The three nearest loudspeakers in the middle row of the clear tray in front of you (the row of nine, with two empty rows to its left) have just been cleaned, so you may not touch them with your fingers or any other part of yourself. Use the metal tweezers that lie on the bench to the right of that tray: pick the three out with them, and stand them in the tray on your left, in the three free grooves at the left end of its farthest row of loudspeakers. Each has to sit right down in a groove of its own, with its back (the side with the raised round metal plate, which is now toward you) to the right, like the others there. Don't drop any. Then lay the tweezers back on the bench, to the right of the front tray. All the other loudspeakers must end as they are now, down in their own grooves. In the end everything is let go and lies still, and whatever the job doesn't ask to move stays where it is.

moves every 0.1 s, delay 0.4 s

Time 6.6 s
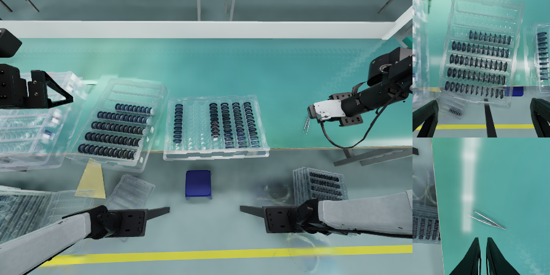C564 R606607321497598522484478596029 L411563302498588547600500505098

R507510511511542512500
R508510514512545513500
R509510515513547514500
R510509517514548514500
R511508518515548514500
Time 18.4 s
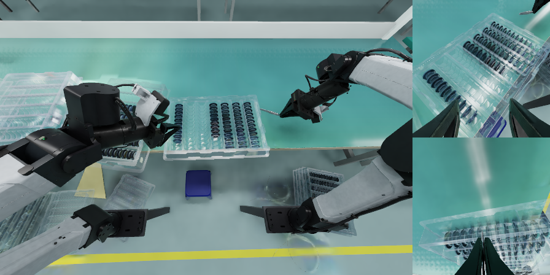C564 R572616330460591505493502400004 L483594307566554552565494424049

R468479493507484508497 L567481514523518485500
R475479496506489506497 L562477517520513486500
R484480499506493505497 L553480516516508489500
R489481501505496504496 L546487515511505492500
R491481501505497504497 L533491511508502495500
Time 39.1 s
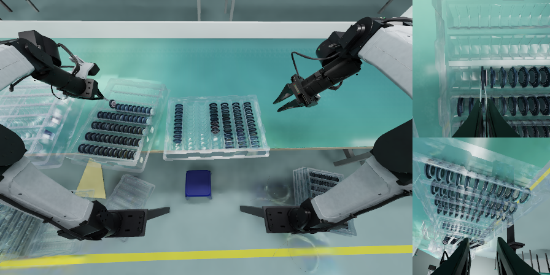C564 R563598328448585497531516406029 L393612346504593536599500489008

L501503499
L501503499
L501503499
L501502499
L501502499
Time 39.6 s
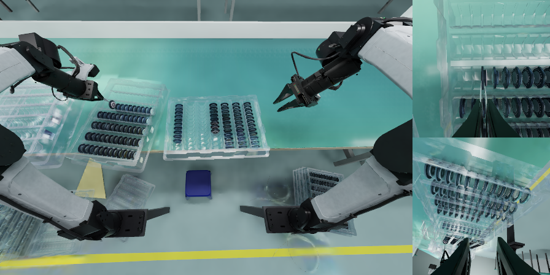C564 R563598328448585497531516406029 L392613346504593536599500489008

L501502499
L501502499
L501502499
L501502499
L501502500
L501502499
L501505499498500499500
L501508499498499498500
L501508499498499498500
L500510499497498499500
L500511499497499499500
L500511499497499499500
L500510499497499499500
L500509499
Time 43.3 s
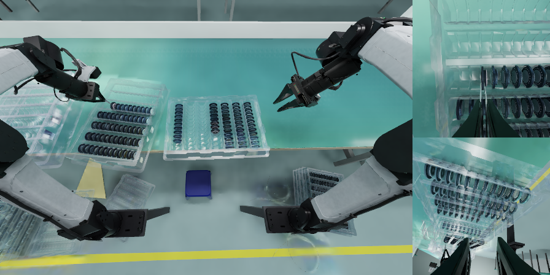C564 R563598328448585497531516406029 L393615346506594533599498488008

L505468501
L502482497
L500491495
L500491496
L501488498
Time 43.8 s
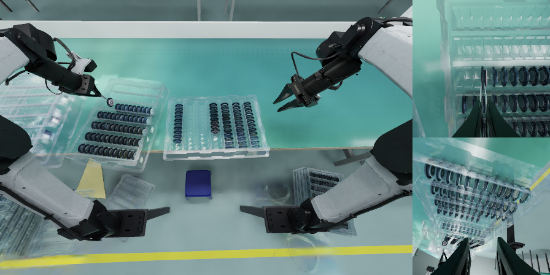C564 R563598328448585497531516406029 L392607348505594533599499488008

L501487498
L500487498503500500500
L500487498503500500500
L500487498503500500500
L500487498503500500500
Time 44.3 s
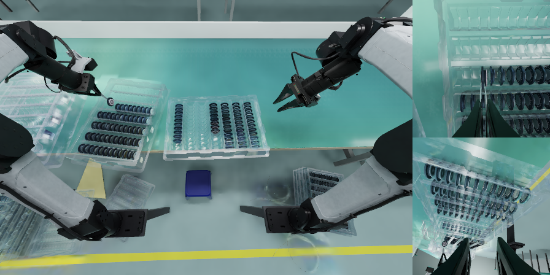C564 R563598328448585497531516406029 L393608347506595531599498488008

L501487499503500500500
L501488499503500500500
L501489499
L501494500
hold
L501503500
L501504500
L500503500
L500503500
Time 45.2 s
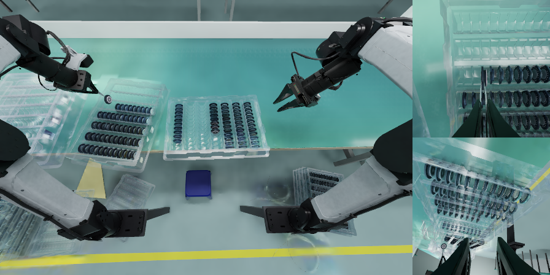C564 R563598328448585497531516406029 L393604347505594534599498488008

L500502501
L500502501
L500502501
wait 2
L497508500
L495513500
L495514500
L496513502
L497512504
L499512504
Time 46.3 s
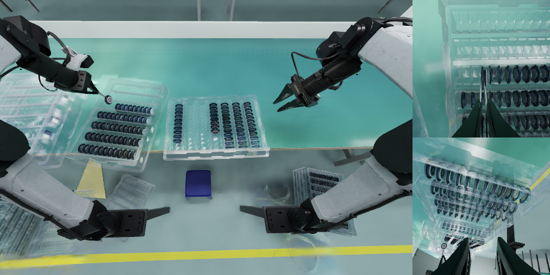C564 R563598328448585497531516406029 L393606346506594533599497489008

L499509504
L499508504
L498508504
L499511503
L499510503
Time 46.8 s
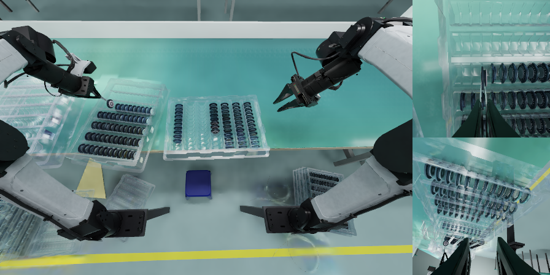C564 R563598328448585497531516406029 L392610345506595532599497489008

L499507504
L499504504
L499503503
L499504502
L499504502
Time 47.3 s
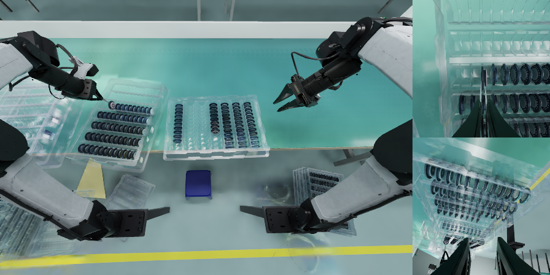C564 R563598328448585497531516406029 L392613346506594532599497489008

L499504502
L499503502
L500503501
L500503500
L500504500
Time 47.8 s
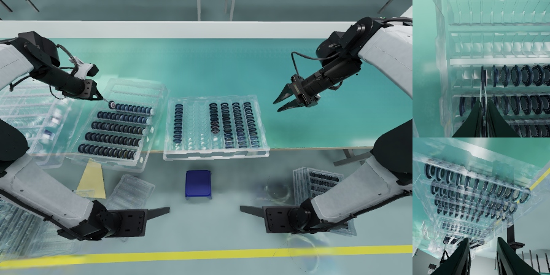C564 R563598328448585497531516406029 L392613346506594533599498489008

L500503500
L500503500
L500502500
hold
hold
hold
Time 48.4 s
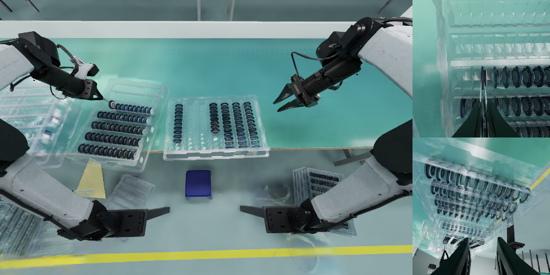C564 R563598328448585497531516406029 L392613346506594534599498488008

hold
L500500500500497499500
L500502500499494498500
L500503500499495498500
L500504500499496498500
L500504500499497499500
L500504500
L500504500
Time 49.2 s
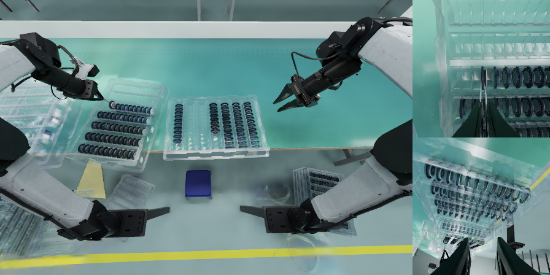C564 R563598328448585497531516406029 L392614346506594533599497490008

L500505500499498499500
L500506500499499499500
L500505500499501500500
L500505500499502501500
L500505501499504501500
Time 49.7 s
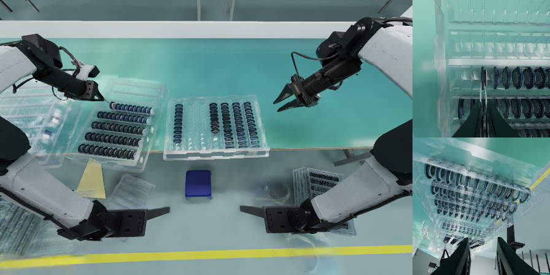C564 R563598328448585497531516406029 L392615346506594532600496492008

L501505501499503501500
L500504501
L500502501
hold
hold
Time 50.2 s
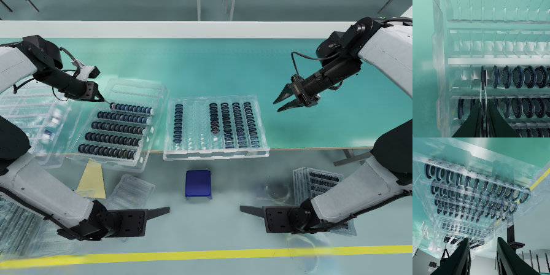C564 R563598328448585497531516406029 L392616346507595531599496490008

hold
L500500500500500501506
L500499500500500501506
hold
hold
hold
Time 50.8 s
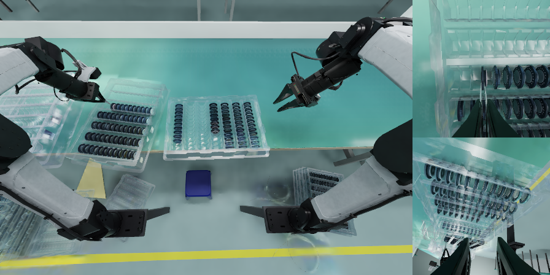C564 R563598328448585497531516406029 L392616346507595531599496489009

hold
hold
hold
hold
hold
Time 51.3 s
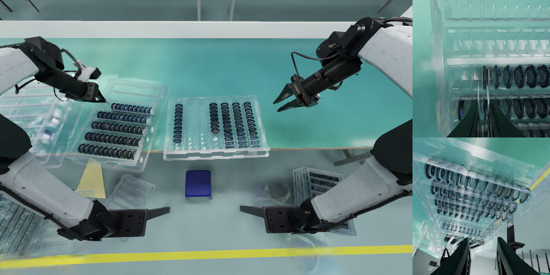C564 R563598328448585497531516406029 L391616346507595531599497489013

L500493500
L500486500
L509472499500503500500
L518460497501506500500
L544467490501515500500
L567476482500523499500
L583481476501529499500
L587483476502531498500
L585485477503530497500
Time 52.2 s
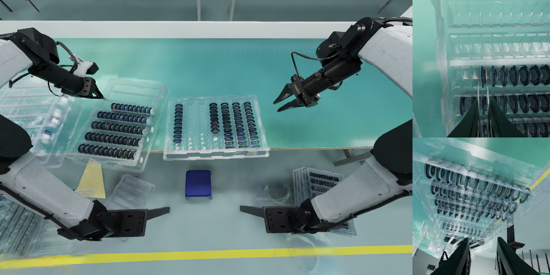C564 R563598328448585497531516406029 L395610347507595531599497485013

L582487479504530497500
L582488478504530497500
L582487479504530497500
L582486480504530496500
L581486480504529496500
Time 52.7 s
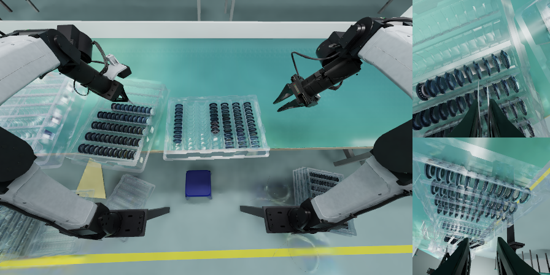C564 R563598328448585497531516406029 L428607339518595524585497448013

L581485479503529496500
L581485480503529496500
L582487482502530496500
L581495480500530497500
L575500479498528498500
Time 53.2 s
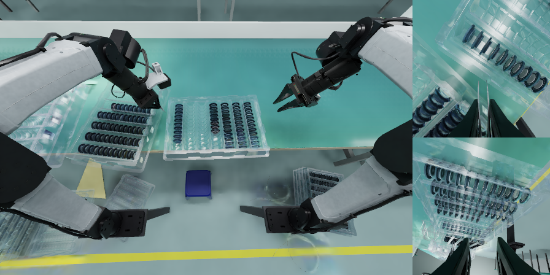C564 R563598328448585497531516406029 L462606332527595517558498418013

L570499478497526498500
L556503480497521498500
L544508482497517498500
L525518483497511499500
L515523487497506499500
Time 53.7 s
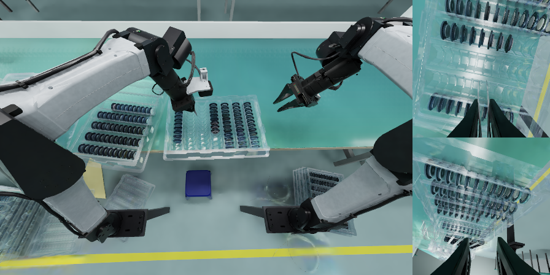C564 R563598328448585497531516406029 L495603327534594509522501402013

L508521492498503498500
L507518495498502498500
L506508498499501497500
L507503498500501497500
L505503496499501497500
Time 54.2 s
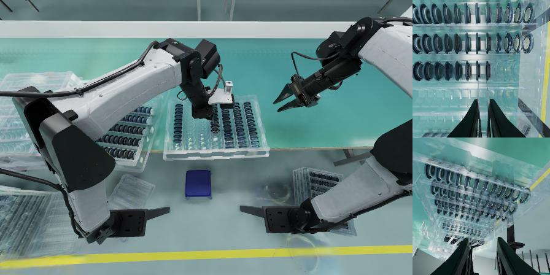C564 R563598328448585497531516406029 L505610322534594502508499400013

L504502495498501498500
L504500495498501498500
L504499495498501498500
L504499496
L503499496
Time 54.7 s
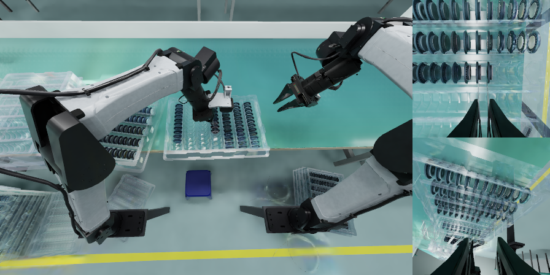C564 R563598328448585497531516406029 L506612322534594503508500400013

L502499498
hold
hold
hold
hold
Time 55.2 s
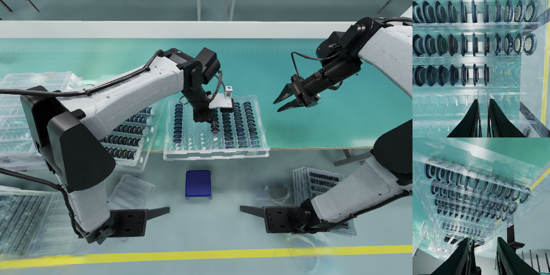C564 R563598328448585497531516406029 L507612321536593501507499400013

L500503499
L501506498
L501508498
L501508498
L501505500
L500506502
L500507502
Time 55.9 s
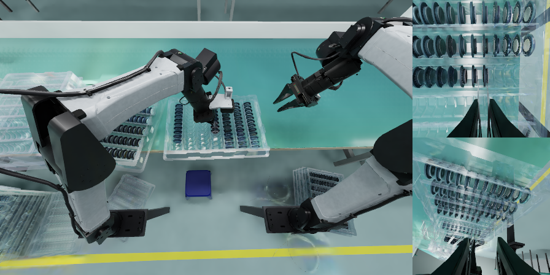C564 R563598328448585497531516406029 L507613320536593500506498400013

L500507501
L500505501
L500502502
hold
hold
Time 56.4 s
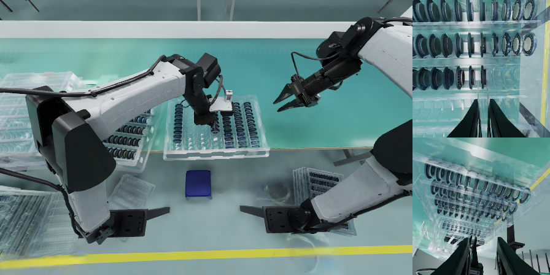C564 R563598328448585497531516406029 L507616320536593500506498400013

hold
hold
hold
hold
hold
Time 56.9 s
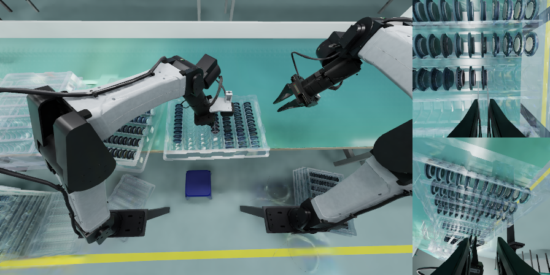C564 R563598328448585497531516406029 L508616320536593501506498400013

hold
L499500500501500500495
L499500500500500500495
hold
hold
hold
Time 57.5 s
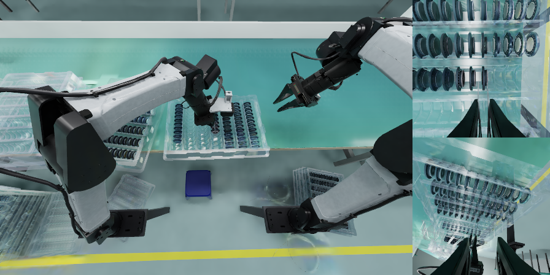C564 R563598328448585497531516406029 L508616320536593501506498400010

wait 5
L500493501
L500487500
L500469501
L500453502
L482452506501494499500
L461463507499487501500
L436482508496480502500
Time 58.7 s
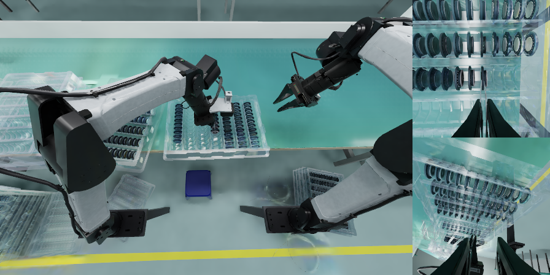C564 R563598328448585497531516406029 L507614320536593500506498400008

L423486513497475502500
L421487516500473500500
L426487519502473499500
L430489521504473499500
L430490523504473499500
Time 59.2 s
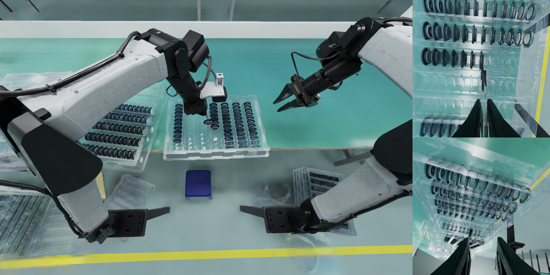C564 R563598328448585497531516406029 L492603324535594505522497403008

L429491523504473499500
L428491523503473499500
L428491522503473499500
L428491520503474499500
L428491519503474500500
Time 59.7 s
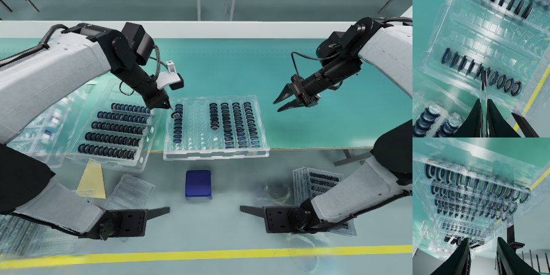C564 R563598328448585497531516406029 L464601330530594516553497415008

L428491519503474500500
L428490521503474500500
L427490524503474500500
L428494525502474500500
L429501522499474500500
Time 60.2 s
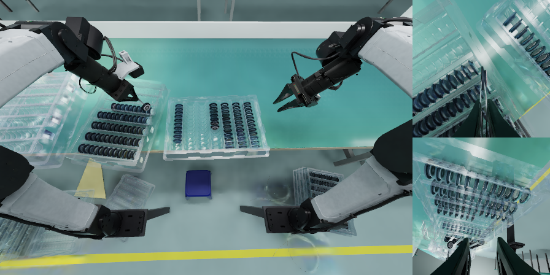C564 R563598328448585497531516406029 L433601337522594526580497441008

L438505517498477500500
L445505514499480500500
L461512508499486500500
L473518505499491500500
L485519504500495500500
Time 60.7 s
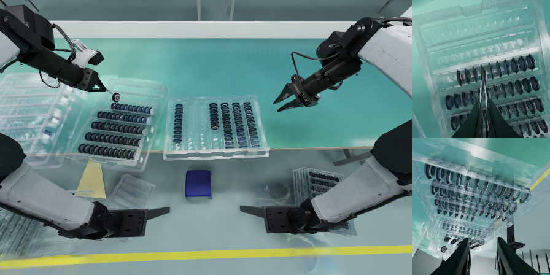C564 R563598328448585497531516406029 L400598345510593536597500475008

L490520504
L493516504
L494509505
L494505506
L495505505
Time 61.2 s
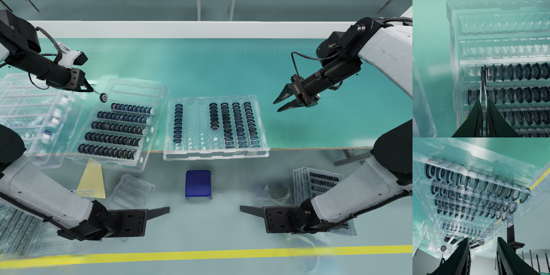C564 R563598328448585497531516406029 L391603345506594535599499487008

L496505504
L496505503
L496505503
L497505502
L499503501
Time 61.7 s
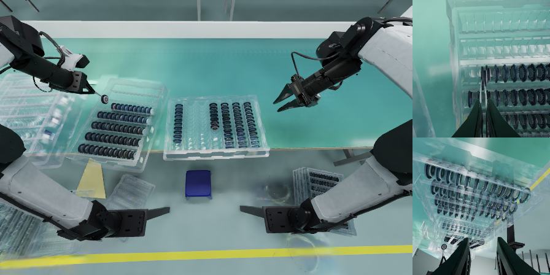C564 R563598328448585497531516406029 L390604346505593536599500487008

hold
hold
hold
hold
L497505500
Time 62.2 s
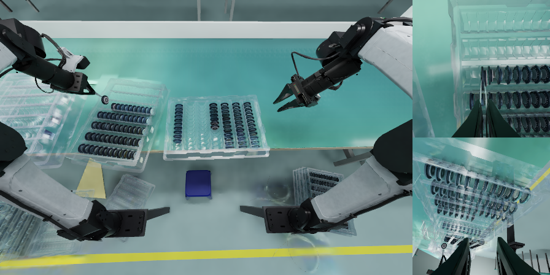C564 R563598328448585497531516406029 L389605347505593536599499488008

L495511499
L495512499
L496513499
L498511501
L499512501
L500509500
L500508501
L499508501
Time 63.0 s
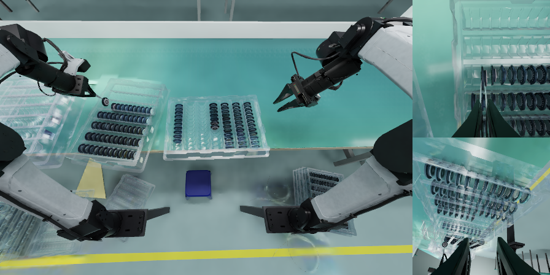C564 R563598328448585497531516406029 L387609346504593536599499489008

L500510500
L500512500
L500509500
L499505501
L499503501
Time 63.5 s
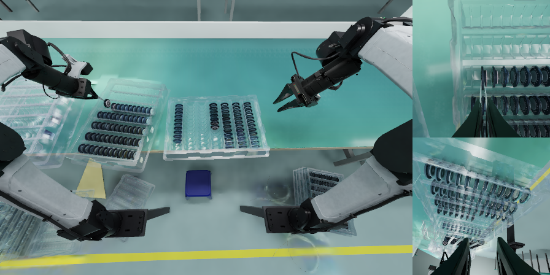C564 R563598328448585497531516406029 L387612346504593536599499489008

L500503500
L500503499
L500503499
L500503499
L500503499
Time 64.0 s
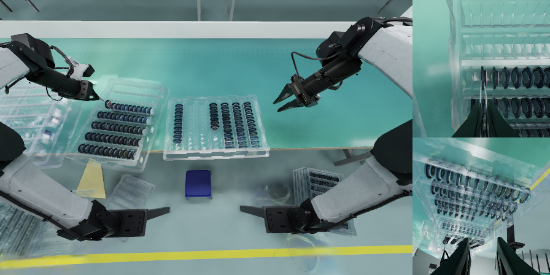C564 R563598328448585497531516406029 L387613347504593536599500489008

L501502499
hold
hold
hold
hold
L501501500499497498500
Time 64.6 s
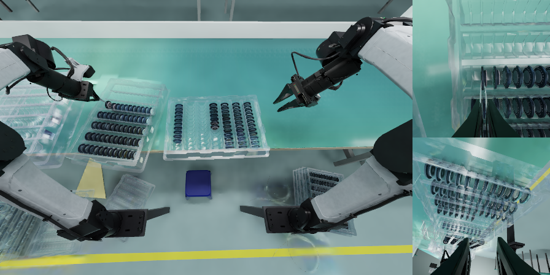C564 R563598328448585497531516406029 L387614346504593536599500488008

L501502500499493496500
L501503500499494496500
L501503500499495497500
L501503500499497498500
L501504500499497498500
L501504500499498498500
L501504500499498498500
L501505500499499499500
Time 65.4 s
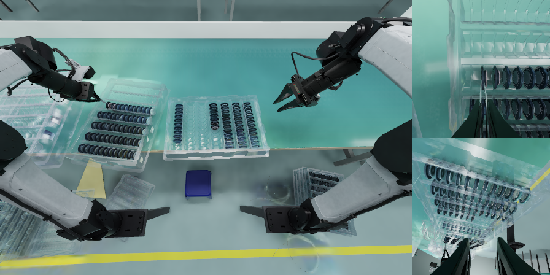C564 R563598328448585497531516406029 L387615346505594535600498492008

L501505500499501499500
L501505500499503500500
L501506500499505501500
L501504501499504500500
L501503501
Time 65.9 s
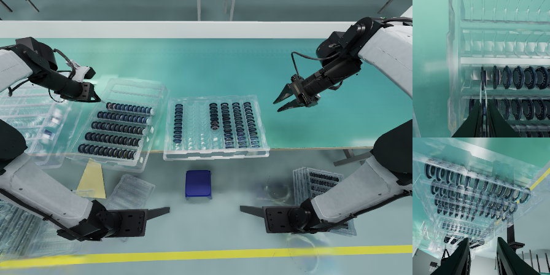C564 R563598328448585497531516406029 L387616346505594534600497492008

L501503501
L501503501
L501503501
L501503501
L501503501
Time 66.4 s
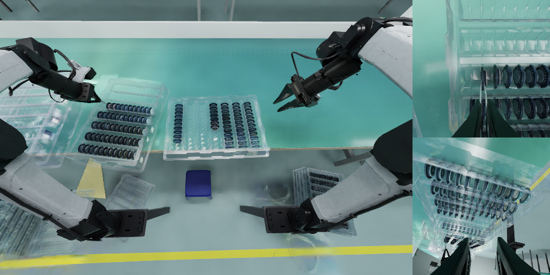C564 R563598328448585497531516406029 L387616346505594534599498489008

L501503501
L501503500
L501503500
L501503500
L501503500
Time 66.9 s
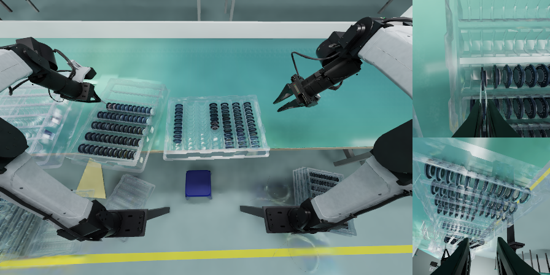C564 R563598328448585497531516406029 L387616346506594534599498488008

L501503500
L501502500
L501503500
L501502500500503501500
L500502500501506503500
L500502500500506503500
L500502500500504502500
L499500498499499501500
L499500498499496500500
L499500498499496500500
L499500498499496500500
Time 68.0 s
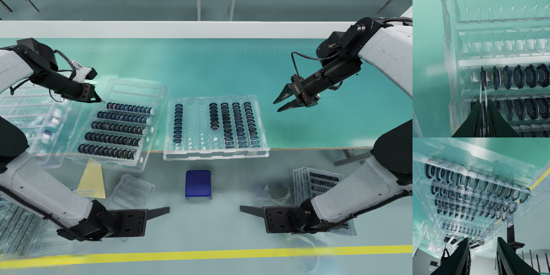C564 R563598328448585497531516406029 L387617347507594534599499484008

L499500497499497500500
L499500497
L499500497
L499500497
L499500497
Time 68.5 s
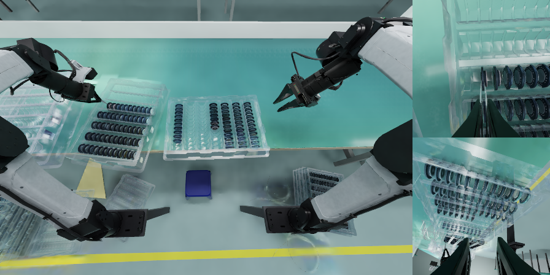C564 R563598328448585497531516406029 L387617347507594534599498486008

L499500497
L499500498
L499500498
L499500497
L500500497
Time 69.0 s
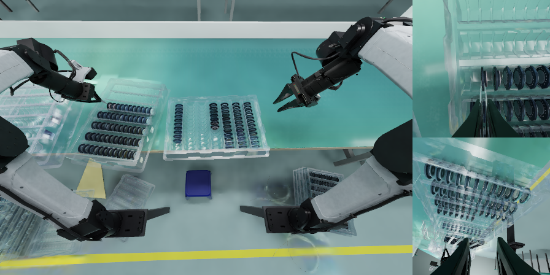C564 R563598328448585497531516406029 L387617347507594534599497487008

L500500498
L500500498499500501505
L500500498499500500505
L500500498
L501498499
L501498499
L501498499
L501498499
hold
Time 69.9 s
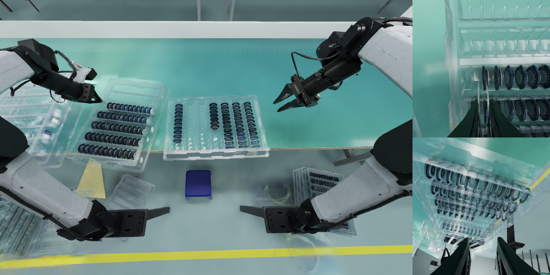C564 R563598328448585497531516406029 L387617346506594534599498488012

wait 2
L500498500
L500498500
L500498501
L500498501
L500498501
L499498502
L499498503
L499498503
